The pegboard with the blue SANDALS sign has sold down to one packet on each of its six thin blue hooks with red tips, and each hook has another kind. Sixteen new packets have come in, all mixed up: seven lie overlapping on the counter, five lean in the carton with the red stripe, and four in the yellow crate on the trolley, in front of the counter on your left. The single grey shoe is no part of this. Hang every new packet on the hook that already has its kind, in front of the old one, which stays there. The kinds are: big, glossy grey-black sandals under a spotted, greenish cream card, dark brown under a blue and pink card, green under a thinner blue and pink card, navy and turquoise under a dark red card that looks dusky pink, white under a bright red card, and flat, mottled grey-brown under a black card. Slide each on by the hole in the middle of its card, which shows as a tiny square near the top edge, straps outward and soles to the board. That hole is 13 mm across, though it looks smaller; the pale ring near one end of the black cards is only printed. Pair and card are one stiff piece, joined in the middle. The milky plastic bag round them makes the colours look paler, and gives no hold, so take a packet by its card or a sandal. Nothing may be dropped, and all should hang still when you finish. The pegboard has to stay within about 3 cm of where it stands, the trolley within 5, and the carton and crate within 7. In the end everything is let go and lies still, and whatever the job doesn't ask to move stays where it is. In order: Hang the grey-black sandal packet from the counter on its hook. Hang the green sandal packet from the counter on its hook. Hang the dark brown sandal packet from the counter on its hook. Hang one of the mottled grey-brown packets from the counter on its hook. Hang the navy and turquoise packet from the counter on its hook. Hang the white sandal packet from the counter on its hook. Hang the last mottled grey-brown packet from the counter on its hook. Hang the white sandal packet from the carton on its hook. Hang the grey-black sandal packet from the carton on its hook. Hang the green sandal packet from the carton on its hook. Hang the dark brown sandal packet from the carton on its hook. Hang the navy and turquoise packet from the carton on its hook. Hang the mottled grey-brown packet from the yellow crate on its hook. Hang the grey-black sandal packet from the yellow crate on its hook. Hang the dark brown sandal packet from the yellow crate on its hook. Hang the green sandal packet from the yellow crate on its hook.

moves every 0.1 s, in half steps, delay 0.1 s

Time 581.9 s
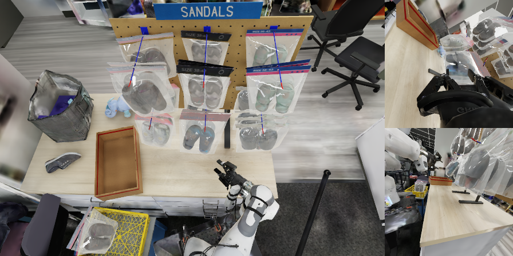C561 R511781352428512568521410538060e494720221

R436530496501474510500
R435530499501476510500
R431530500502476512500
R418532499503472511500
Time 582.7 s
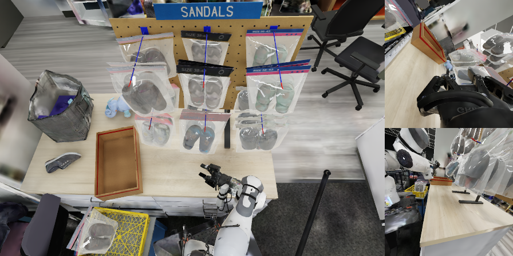C561 R490792351413508549516411543060e502717232

R431520506502482512500
R428524505503482511500
R426524503503482511500
R417526502503480511500
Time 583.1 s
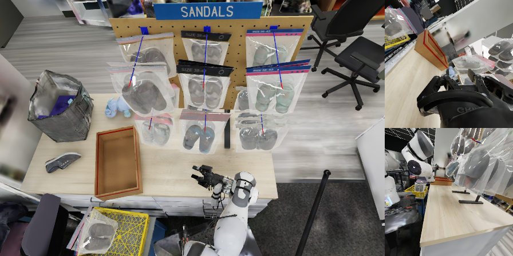C561 R479797349408505539514411544060e504716239

R435520505503486510500
R432520504503486510500
R429520500503486510500
R418522498503484510500
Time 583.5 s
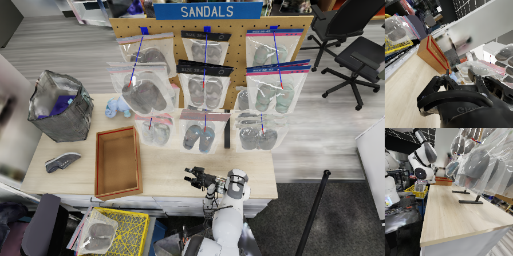C561 R468802348405502531513411544060e506716246

R434518501502488508500
R430520498502488508500
R427520495502488508500
R416522490503486510500
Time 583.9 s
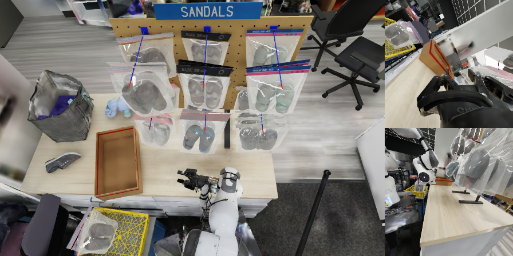C561 R458806346403501524511411544060e506716252

R431516493502490508500
R430520490502490508500
R428520488502492508500
R418524483504492507500
